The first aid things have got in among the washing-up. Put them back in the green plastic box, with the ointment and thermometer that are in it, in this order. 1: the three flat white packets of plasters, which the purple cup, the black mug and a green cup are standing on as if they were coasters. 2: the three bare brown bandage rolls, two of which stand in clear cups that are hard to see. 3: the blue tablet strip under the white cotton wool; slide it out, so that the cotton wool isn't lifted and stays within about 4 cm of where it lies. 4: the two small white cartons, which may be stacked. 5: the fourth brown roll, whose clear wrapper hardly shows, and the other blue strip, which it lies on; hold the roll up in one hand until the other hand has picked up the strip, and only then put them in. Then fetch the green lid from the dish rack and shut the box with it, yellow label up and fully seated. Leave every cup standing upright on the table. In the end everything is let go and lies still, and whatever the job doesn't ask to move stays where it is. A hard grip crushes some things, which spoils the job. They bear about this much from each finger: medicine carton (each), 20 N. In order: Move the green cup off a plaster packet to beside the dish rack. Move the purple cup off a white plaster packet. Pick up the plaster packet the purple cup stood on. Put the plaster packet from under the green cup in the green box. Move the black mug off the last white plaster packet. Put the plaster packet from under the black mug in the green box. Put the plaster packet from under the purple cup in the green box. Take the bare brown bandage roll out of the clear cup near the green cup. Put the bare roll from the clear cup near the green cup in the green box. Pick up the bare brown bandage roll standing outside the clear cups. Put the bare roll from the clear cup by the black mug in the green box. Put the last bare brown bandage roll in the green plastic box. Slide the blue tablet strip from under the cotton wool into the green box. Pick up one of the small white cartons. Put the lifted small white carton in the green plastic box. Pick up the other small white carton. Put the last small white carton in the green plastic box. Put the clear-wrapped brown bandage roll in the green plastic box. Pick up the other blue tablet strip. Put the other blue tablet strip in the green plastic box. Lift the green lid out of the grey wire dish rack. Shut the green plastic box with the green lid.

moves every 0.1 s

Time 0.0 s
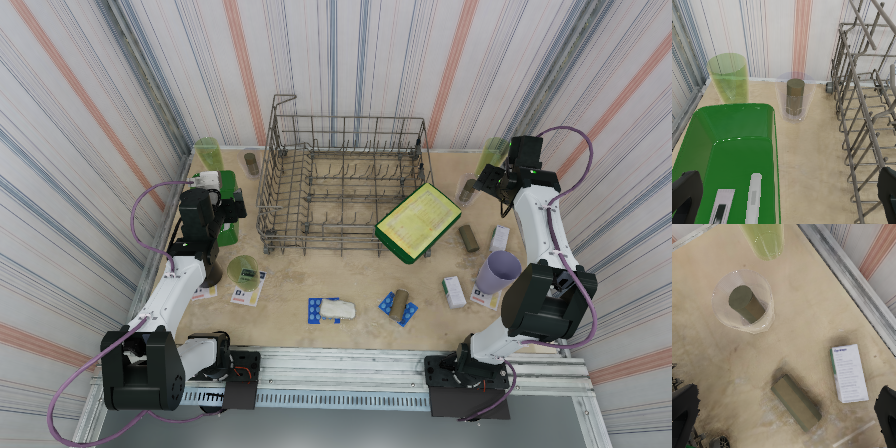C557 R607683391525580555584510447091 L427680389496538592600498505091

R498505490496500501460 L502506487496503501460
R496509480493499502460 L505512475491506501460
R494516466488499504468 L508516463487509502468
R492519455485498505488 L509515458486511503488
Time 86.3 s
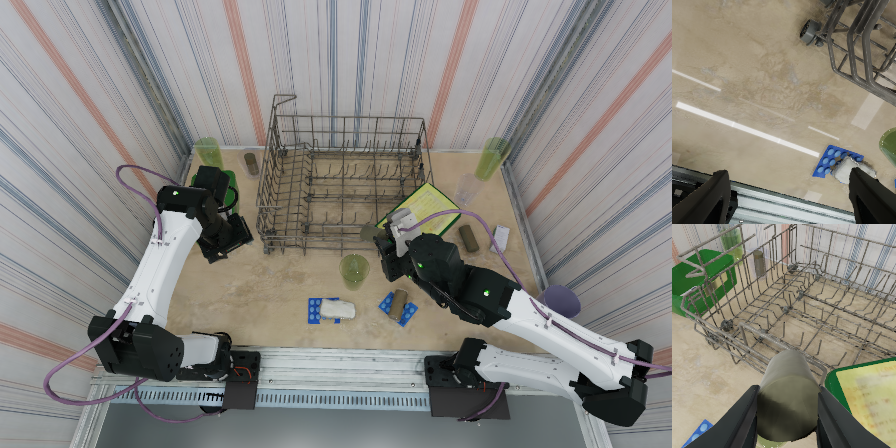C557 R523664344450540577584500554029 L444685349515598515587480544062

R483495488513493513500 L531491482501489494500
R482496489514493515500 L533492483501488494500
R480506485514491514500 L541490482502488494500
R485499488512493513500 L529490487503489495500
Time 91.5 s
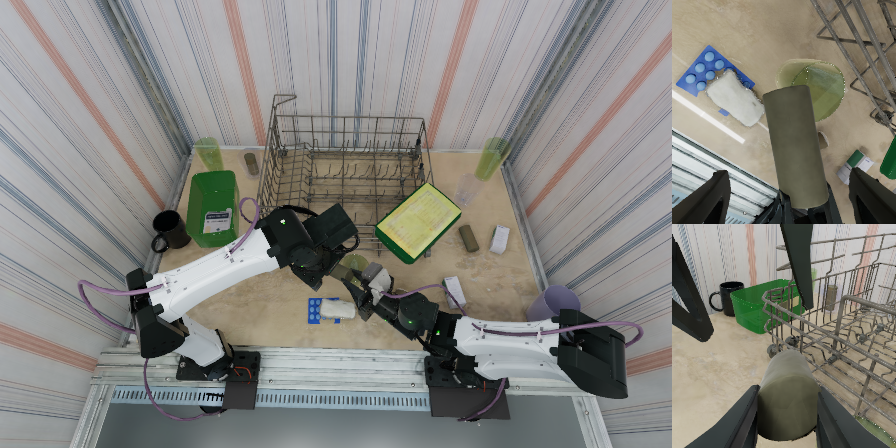C557 R506688333425509565566500576029 L496681336523594524563467570062

L502499501
L502499502
L501498501
L501498501
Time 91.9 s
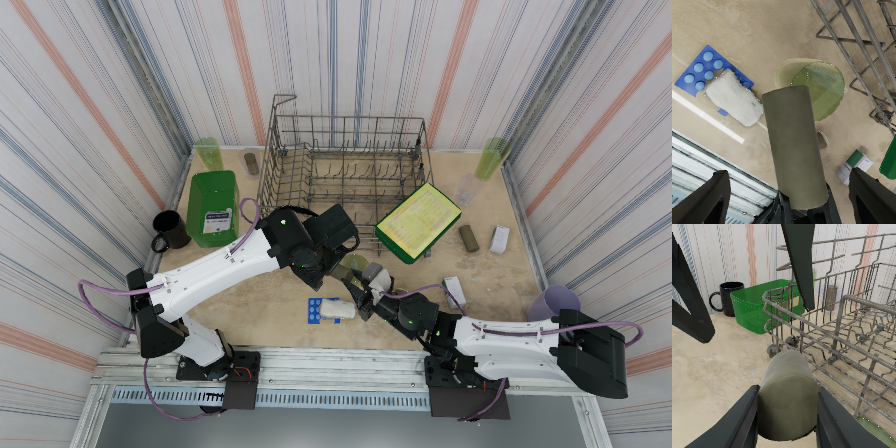C557 R506688333425509565566500576029 L496682336523594524563467570062

hold
L503503502
L506508503
L507512504
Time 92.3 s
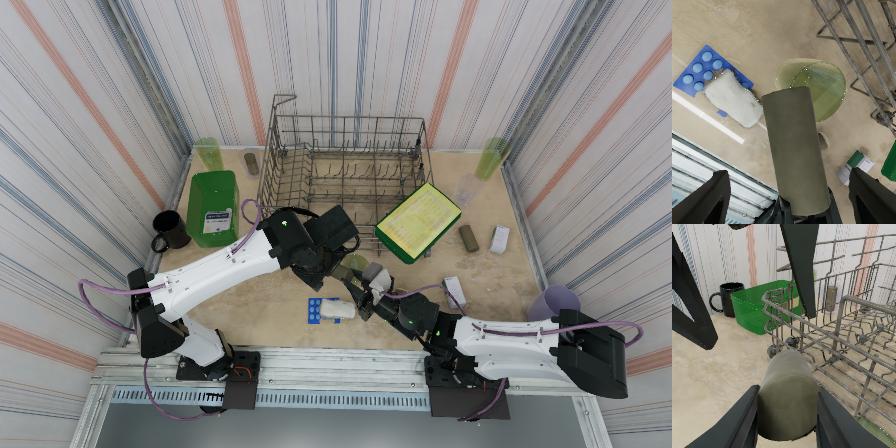C557 R506688333425509565566500576029 L497683336523594524563467570062

L509514505
L509516507
L509515507
L508513507
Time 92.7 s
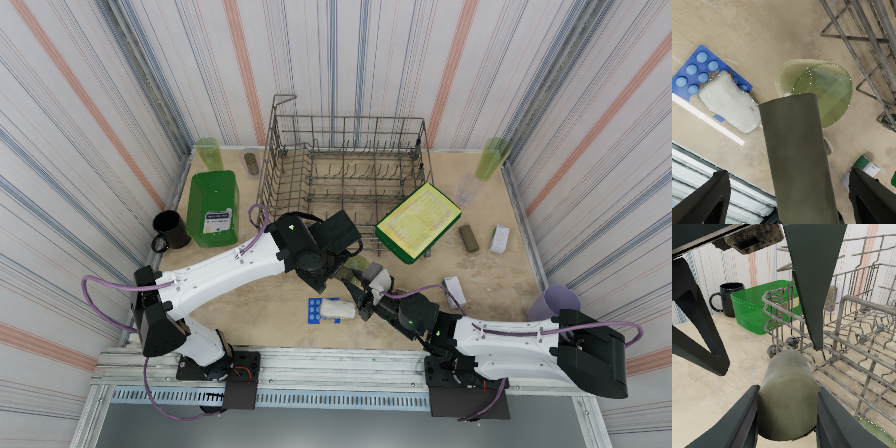C557 R506688333425509565566500576029 L498688337523594524563467570062

L506508506
L505507506
L505507506
L504509506
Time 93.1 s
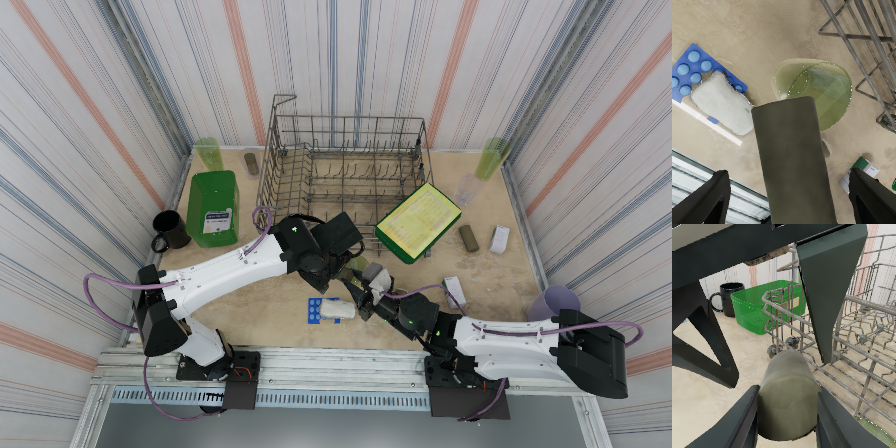C557 R506688333425509565565500576029 L500690337524594525563466570062

L504510506
L504509506
L503506505
L503504504
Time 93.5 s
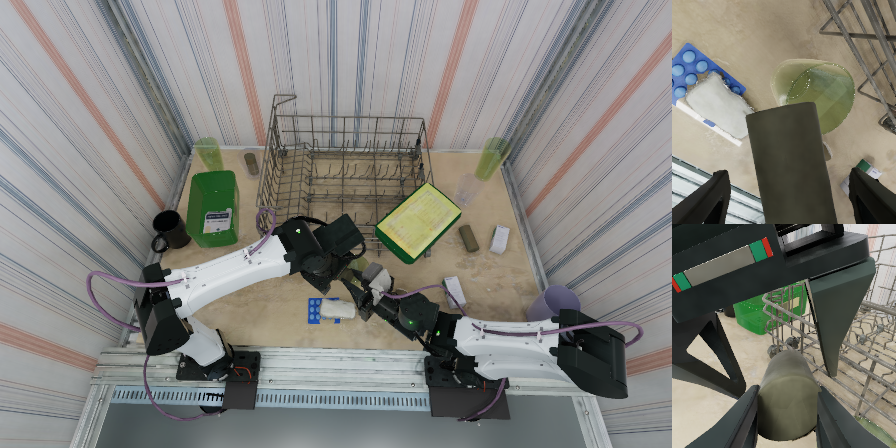C557 R506688333425509565565500576028 L500692338524594525563466570062

L502502503
L501502503
L501502503501500499460
L501502502501500499460
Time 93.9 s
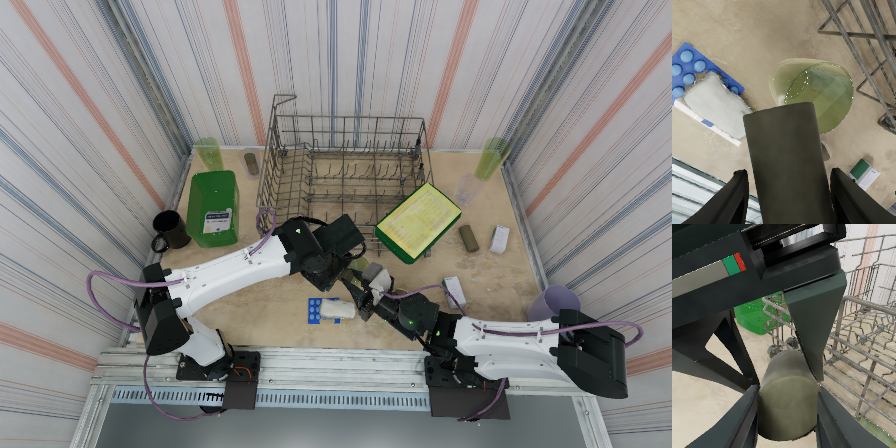C557 R506688333425509565565499576028 L501692338524594525563465570038

L501502502501500500479
L500502502501500500490
L500502502501501500490
L499502502501501500490
L499502502
L499502502
L500502502
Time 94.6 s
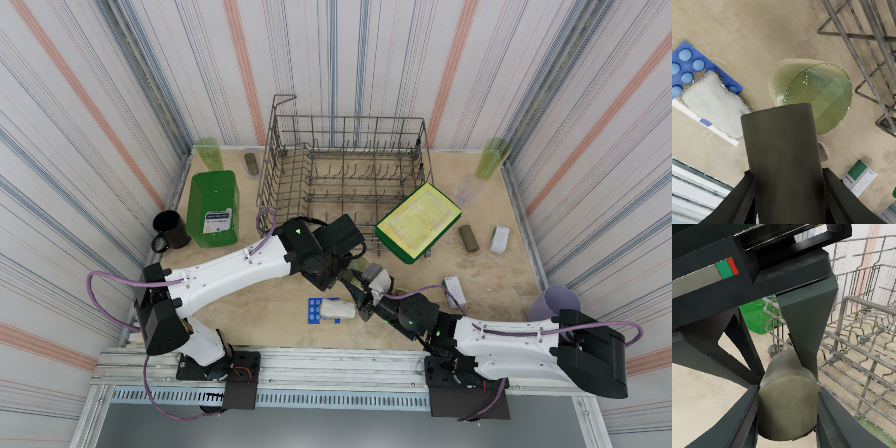C557 R506688333424509565565499576028 L501692338524594525562465570033

L500502502
hold
hold
hold
hold
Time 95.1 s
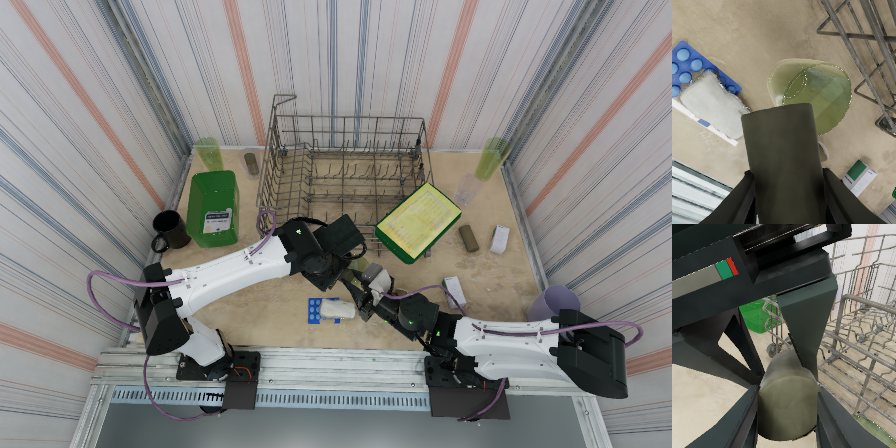C557 R506688333425509565565499576028 L501693338525594526562465570033

R499498501
R499498500
R499497500
R499497500
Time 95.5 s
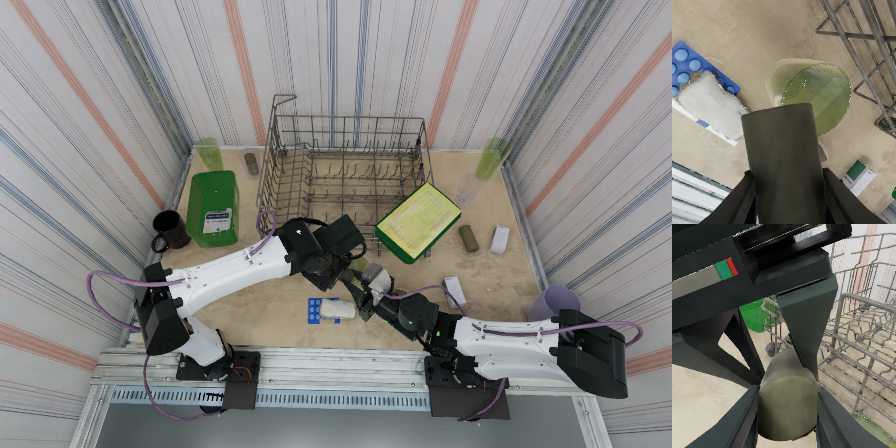C557 R506688333425509566566498575028 L501693338525593526562464570032

R499497500
R499497500
R499497500
R499497499 L498500499
R499497499 L498500499
R499497499 L498500499
R499497499 L498500499
R499497499 L498500499
R499497499 L498500499
R499497499 L498500499
R499497499
R499497499
R498497499
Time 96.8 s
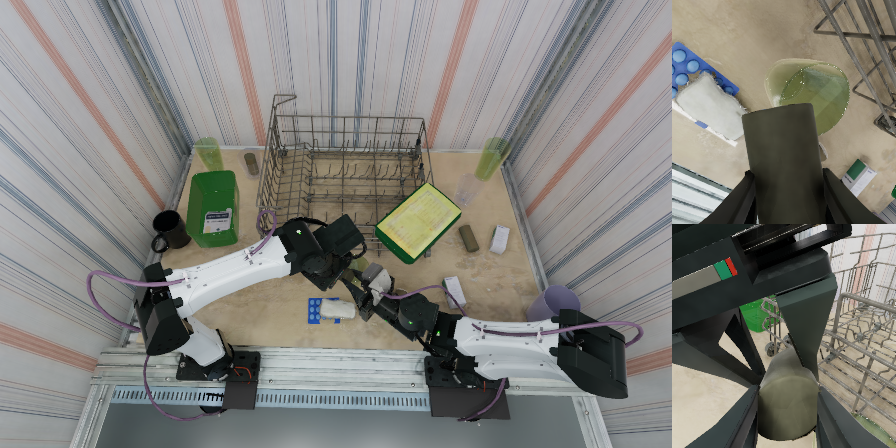C557 R506688333425510566566499575028 L501693339525593526562464569032

R499497500500499501534
R499497499500499501534
R499498501501500500520
R500502502 L502496500499495497490
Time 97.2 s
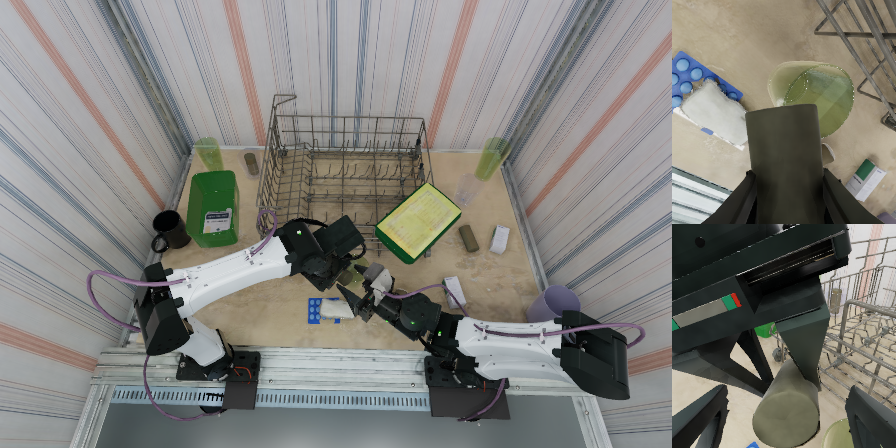C557 R506687332423507564564502577061 L501694339524594526566465566031

R500504503501502497500 L502496500499495497490
R500505504501502496500 L502496500499495497490
R511504495501503496500 L495484497499495497490
R522503487502503496500 L488471493499495497490
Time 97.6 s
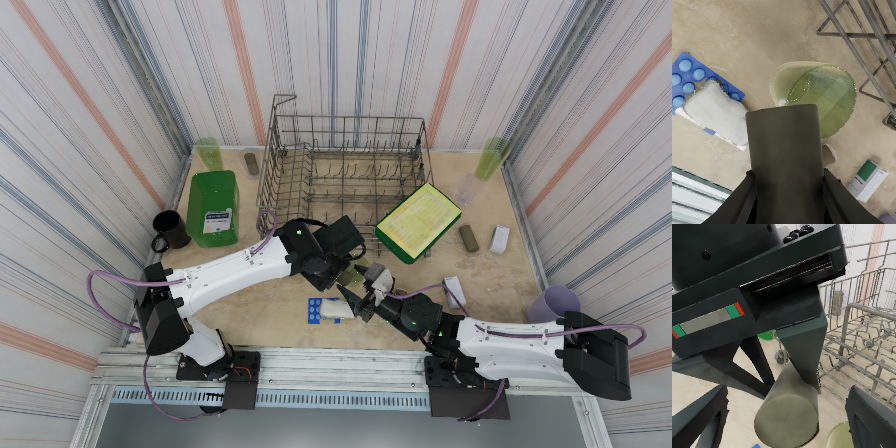C557 R506684330422504563563503578061 L500694338523594525567466566031

R532505486500504494500 L475471495500497498490
R539519494496507489500 L465472500503499498490
R540533501493509482500 L457480503503502500490
R529542503493508480500 L466491501502502501490
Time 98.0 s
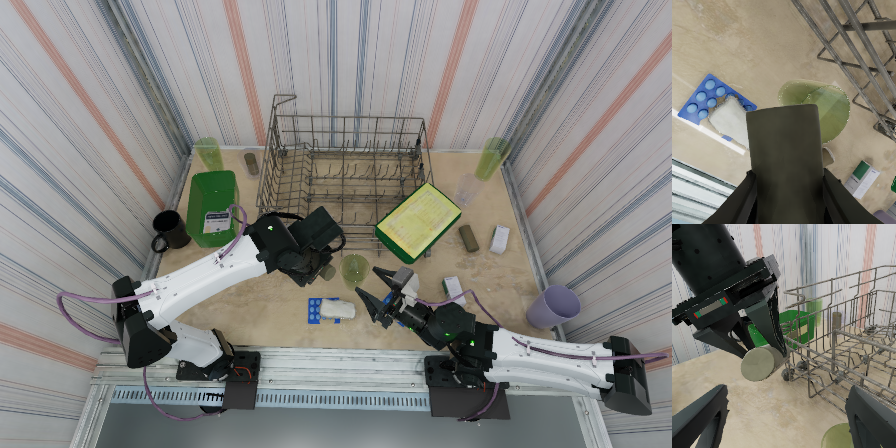C557 R517675325422497563563509578061 L489686339523593529567463565031

R526545511491508477500 L467500500500504503490
R526541518488509476500 L466504501500505503490
R531534523486510477500 L460504504501505502490
R525521517489507482500 L471500501501505500490
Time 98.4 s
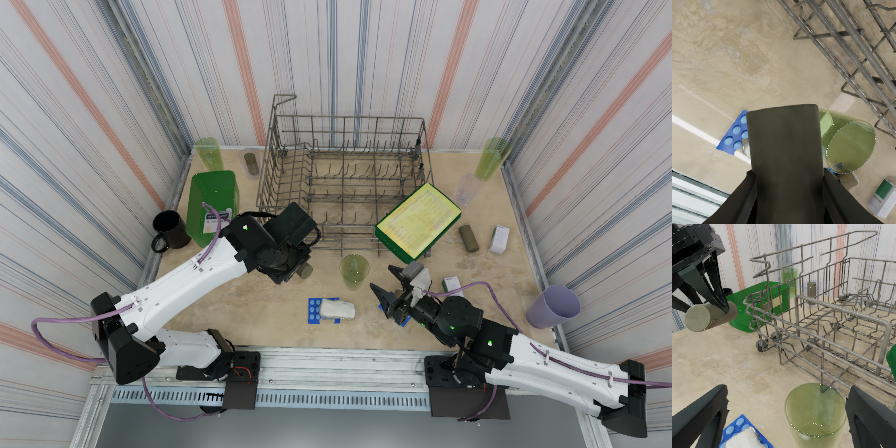C557 R525680330429512570571509570061 L476688341518594530571466562031

R524519513488505483500 L473499500502507499490
R525523513487504483500 L472501501501508500490
R531520517486506483500 L464502504502507500490
R524516511488504486500 L475499503502506499490
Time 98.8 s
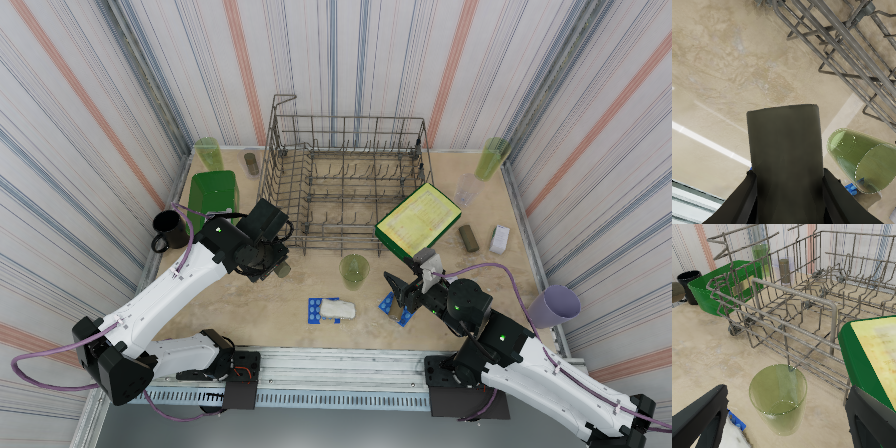C557 R534681336437524574577511563061 L463689343515594532575468558031

R522516508487501486500 L476500503502508499490
R522517509486501485500 L475501505502509499490
R529518515484503484500 L467503508502509500490
R520517509487501486500 L478500507502508499490
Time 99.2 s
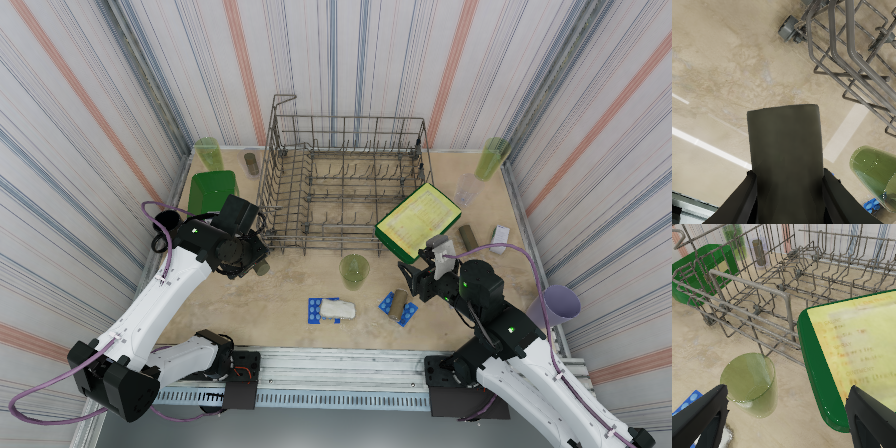C557 R543680341444536575582514555061 L451691346513594532578471555030

R519517506486499486500 L481499511503510499490
R521517506485499486500 L480500515504511499490
R529514513484502486500 L472502520505511499490
R522514509487500488500 L481501518505510498490
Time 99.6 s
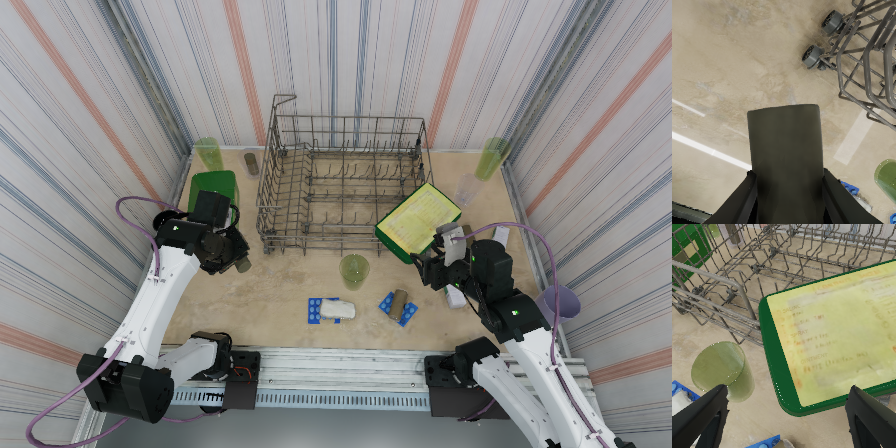C557 R551681346451548573586514548061 L440692348511594532583474550030

R519515505486499488500 L486500526506511498490
R521515505485499488500 L486501533506512498490
R527513510484501487500 L480501541507511499490
R523513507487501489500 L485497537509509498490
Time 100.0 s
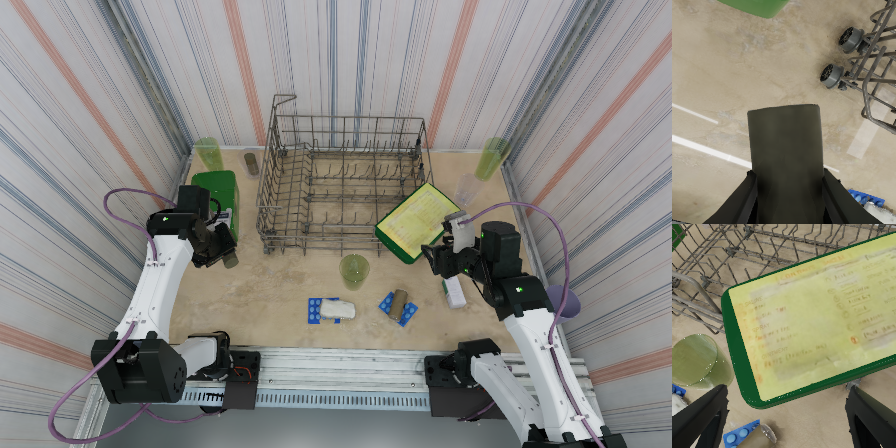C557 R558681351458558569589514543061 L431696354511595529587477543030

R521516504486500489500 L489492543511509499490
R522517503484501489500 L489488549512509499490
R528513507483503489500 L485489557512509499490
R522512504486501490500 L488489549512507499490
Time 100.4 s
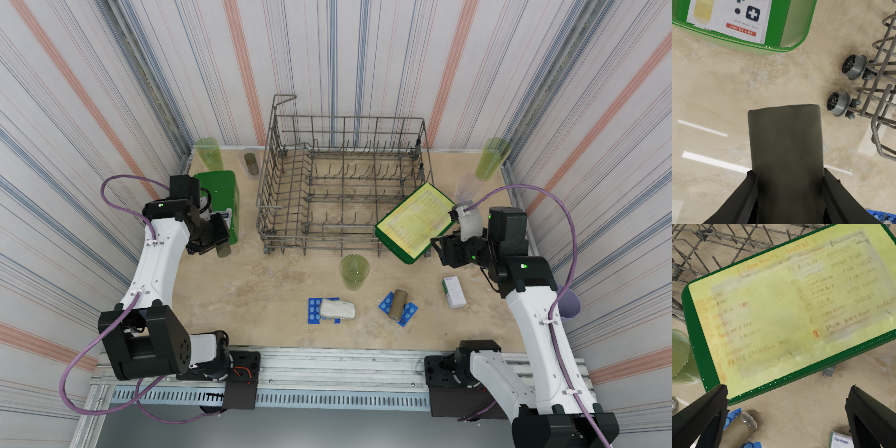C557 R563681354463566565592513538061 L427697362511595530591478536030

R522517502484501490500 L491489550512507499490
R523520500483502489500 L493488554512507499490
R527515503482504488500 L491489562512506499490
R524515501485503489500 L493490553512504498490
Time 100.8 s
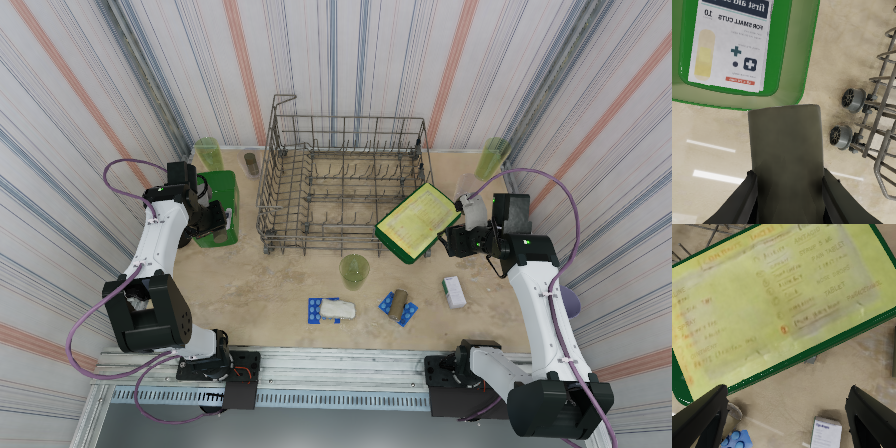C557 R569683359470576558594513532061 L423698374510594533594480528030

R525518500483504489500 L494490552512504498490
R527521498482504488500 L494489555512505499490
R530520501480505487500 L493489563512505499490
R525520498482504489500 L495491554511504498490
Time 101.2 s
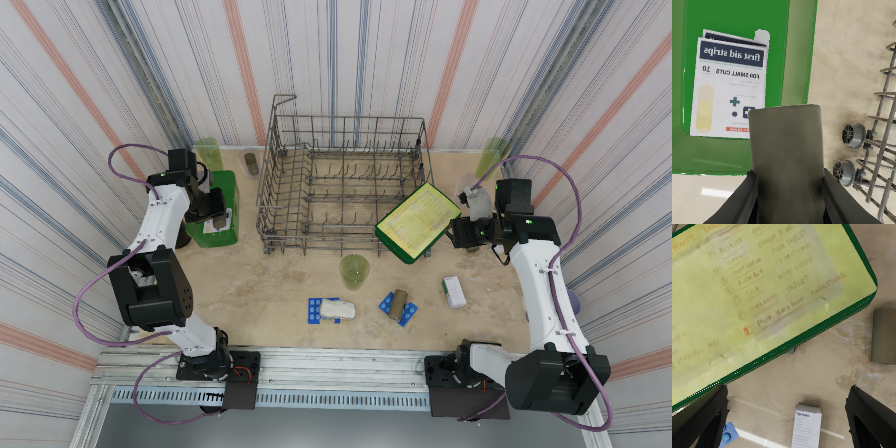C557 R575684362477582552596511525061 L420699386509593536596482521030

R529522498484503490500 L495491552510504498490
R534526498486502491500 L494491554510504499490
R540528502486501491500 L492492561511505499490
R532525500488499492500 L494494550509504498490
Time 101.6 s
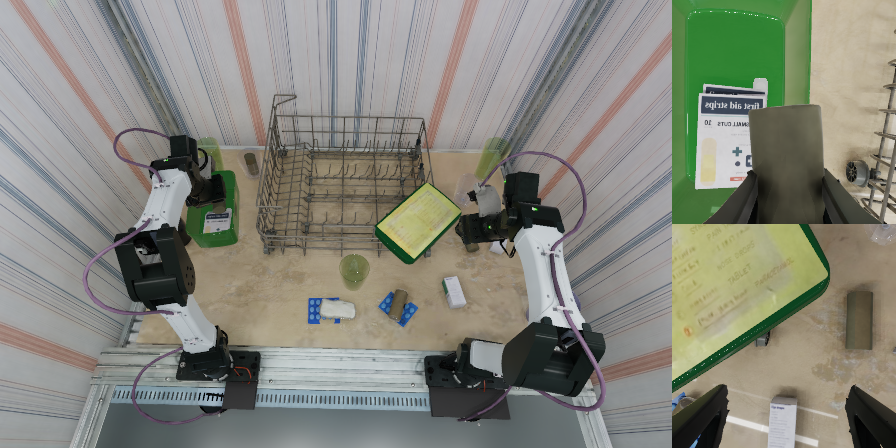C557 R584689365483587546598509519061 L418699399509592538598484515030

R530528501489498493500 L493497549509504499490
R530533501491497493500 L491497551509504499490
R535540503491498493500 L489499557510505499490
R526536500491497494500 L492499546509503498490
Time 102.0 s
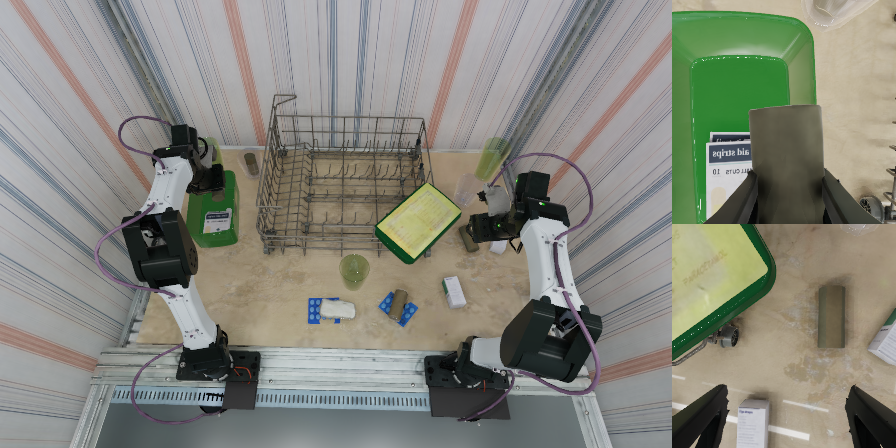C557 R592694367487588545598506516061 L415701410508591541599487510030

R522543496490497495500 L490504538509503498490
R522549494490497495500 L488506535509504498490
R526558492489498496500 L484509540510504498490
R521549491489497496500 L488506537509503498490
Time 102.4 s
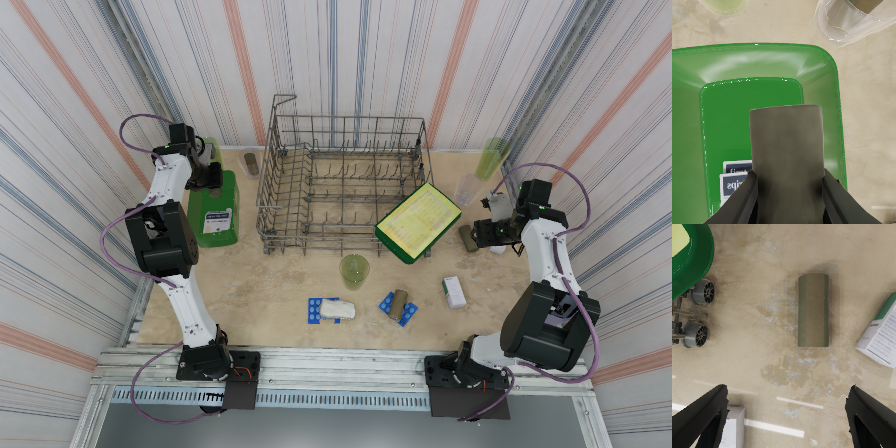C557 R598704368489590542599505515061 L411706416508591541599489506030

R517548495490497496500 L495500529509502497490
R514545499491497495500 L501493523508501496490
R514550498490498496500 L503490521509500495490
R513547494489498496500 L503490521508500495490
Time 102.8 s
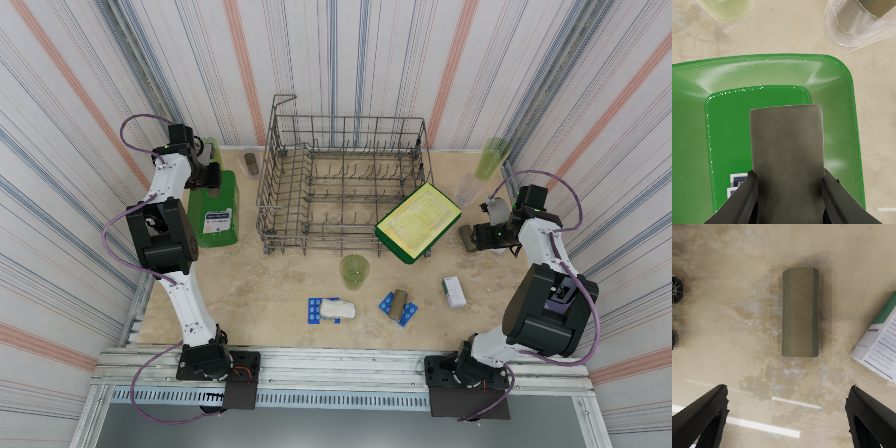C557 R601712371490591541599504515061 L410707417507591542599490504030

R509540495490499496500 L503492520508500495490
R504534496491498496500 L503492519508500495490
R501532496490499496500 L503492519507499495490
R499532493489499497500 L503493519507499495490
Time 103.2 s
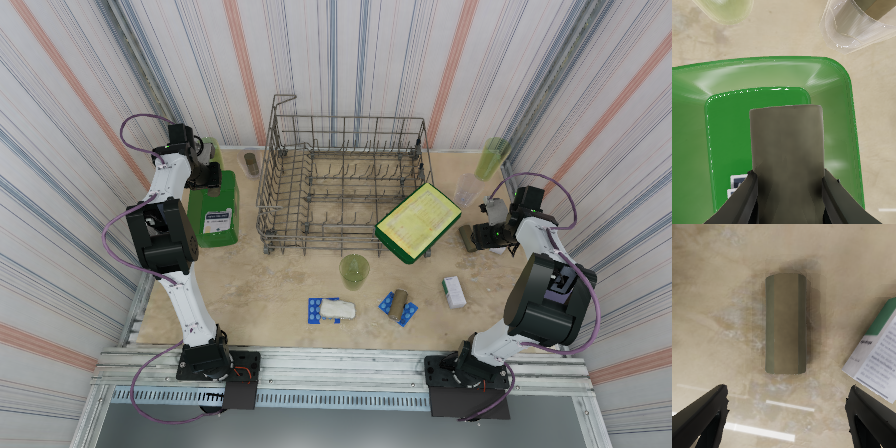C557 R603716374492591542599502515061 L410707418507590542599490504030

R497531492489499498500 L503493519507499495490
R498530491489499498500 L503493518507499495490
R498529490489499498500 L503493518507499495490
R498530490488499498500 L503493519507499495490
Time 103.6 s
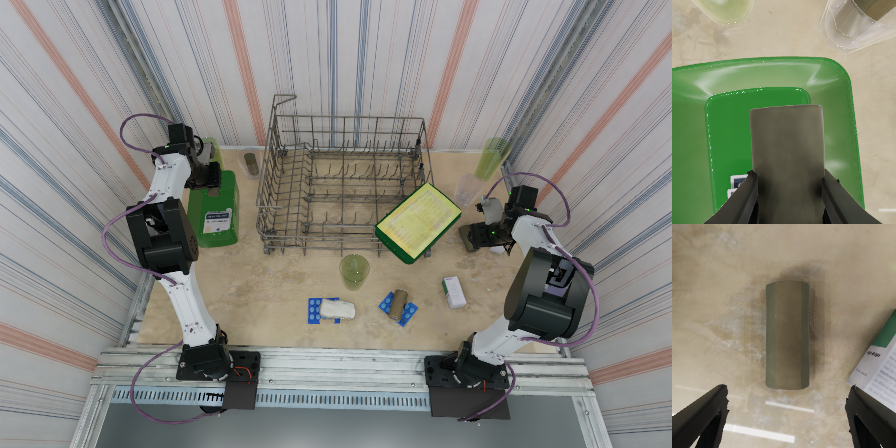C557 R602719376493591541599501515061 L410707418507590542599490504030

R498528490488499498500 L503493519507499495490
R499526488489499498500 L503493518507499495490
R500522487490499498500 L503493518507499495490
R501519487491499498500 L503493518507499495490
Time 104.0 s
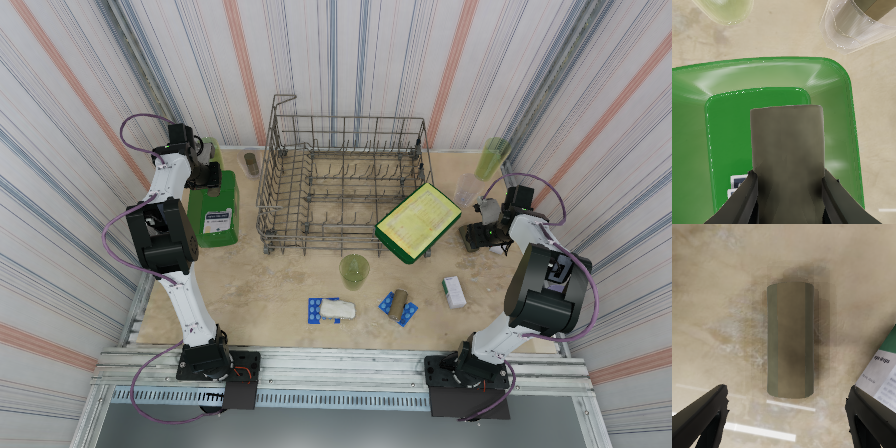C557 R602721377493591540599502514061 L410707418507590542599490504030

R500520486490499498500 L503493519507499495490
R500520485490499498500 L503493518507499495490
R500520485489499498500 L503494517506499495490
R500520485489498498500 L502497514505499495490
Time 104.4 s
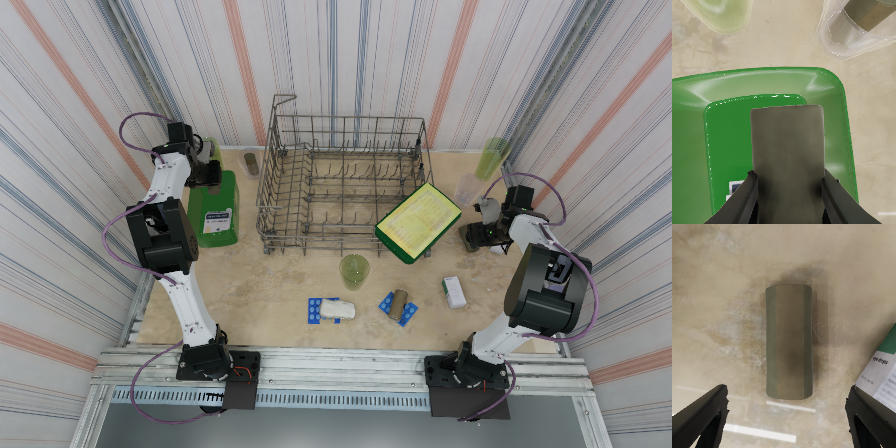C557 R602721377493591541599502514061 L410706419508589544599489503029

R500520485489498498500 L502497514505499496490
R500520485489498498500 L502497513505499496490
R500520485489498498500 L501498513504498496490
R500520485489498498500 L501498512504498496490
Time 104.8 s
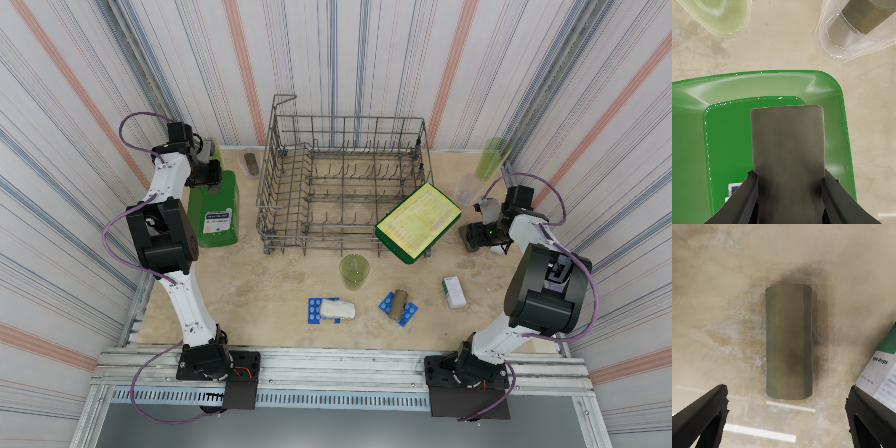C557 R602721377493591540599501514061 L410706419509589544599489503029

R500520485489498498500 L501498512504498496490
R499518485490498498500 L501498512504499496490
R499511488493498499500 L502498512504499496490
R499506491496498499500 L501498512504498496490
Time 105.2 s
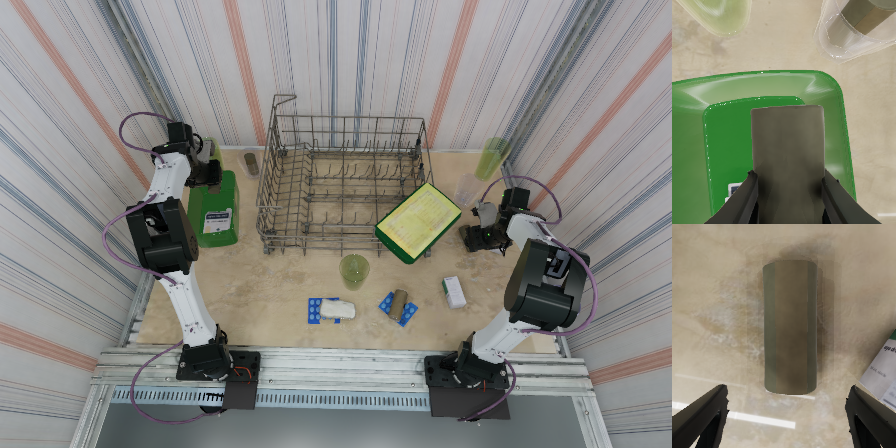C557 R602725375494594535599501514061 L410706419509589544599489503029

R499504493497498500500 L501498512504498496490
R499504493497499500500 L501498512504498496490
R499504493497499500500 L501498512504499496490
R499504493497499500500 L501498512504499496490
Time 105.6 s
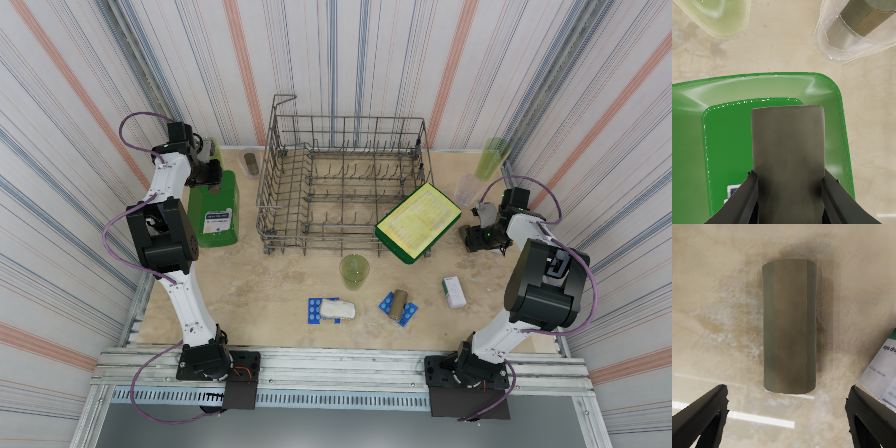C557 R602725375494594535599501514061 L410706420509589545599488502029

R499504493497499500500 L501498511504498497490
R498504493497499500500 L501498509503498497490
R498504493497499500500 L500498509503498497490
R498504494497499500500 L500498508503498497490
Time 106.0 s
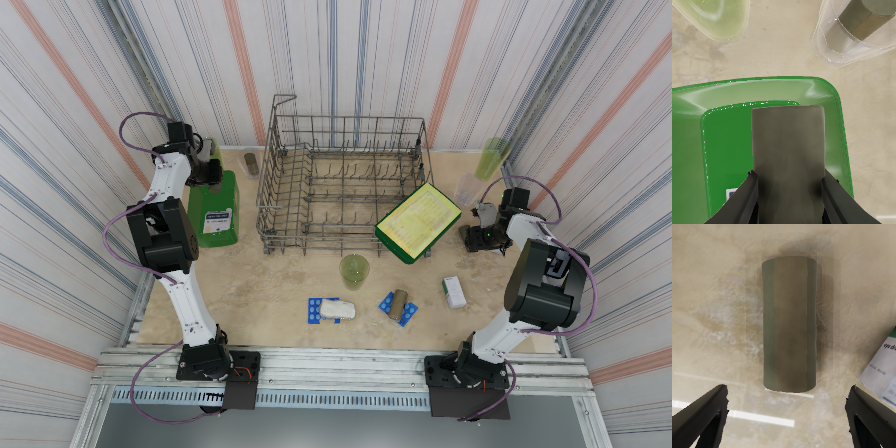C557 R602725375495594534599501514061 L410706420510589545599488502029

R498504494 L501498508503498497490
R499504494 L501498508503498497490
R499503495 L501498508503498497490
R499504495 L501498507502499497490
R499503495 L501499507502499497490
R500510498 L501510509502499497490
R502517501 L502521509502499497490
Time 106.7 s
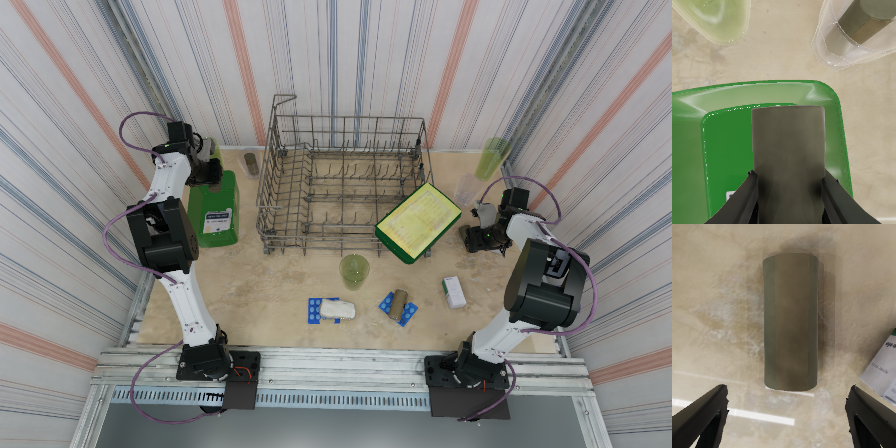C557 R602726375494594533599501514061 L410706421510588547599488502029

R501524503 L502533510502499497490
R501527506 L503543507501500497490
R501524506 L503547506501500497490
R500522506 L503545507501500497490
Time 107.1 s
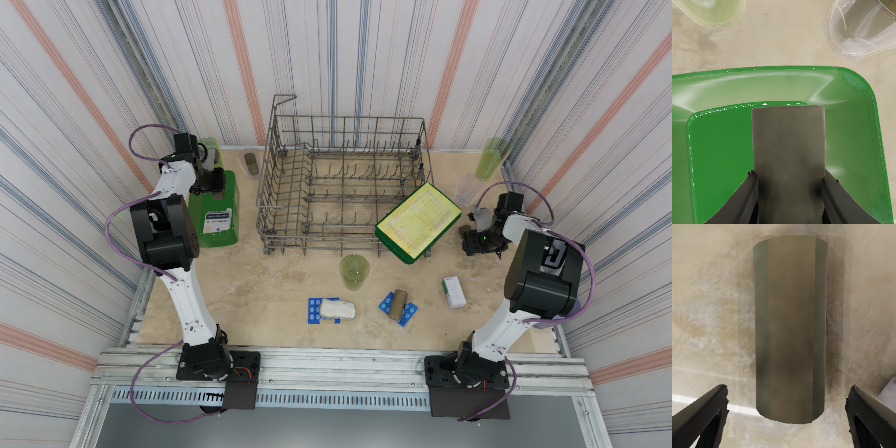C557 R602733376494595530599502514061 L410717421510589545599488503029

R500514505 L503541508503500497490
R500509503 L503539509503500497490
R500505501502499500461 L504533507503500497490
R500505499501499500461 L504528507503500498490
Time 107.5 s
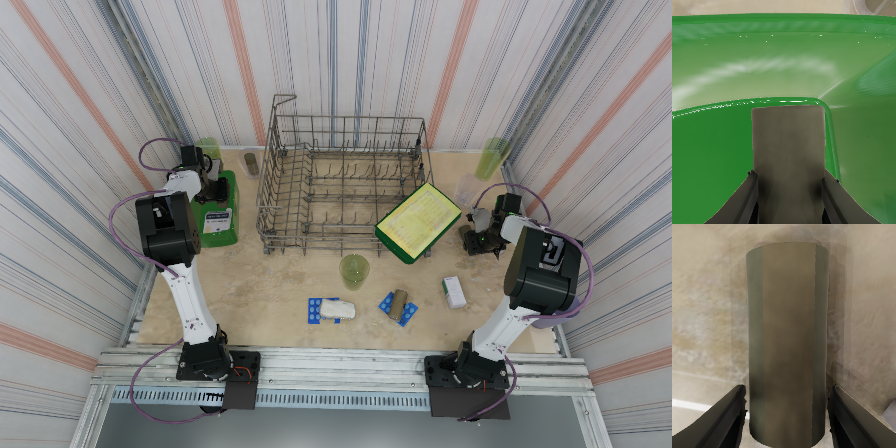C557 R603735377494595532599501515036 L410728422510588545599487502029

R499505499500499500479 L504518506503500498490
R499504498500499500493 L504511505503500498490
R500505498500499500493 L504508504502500497515
R500505498500499500493 L505508502501500497515
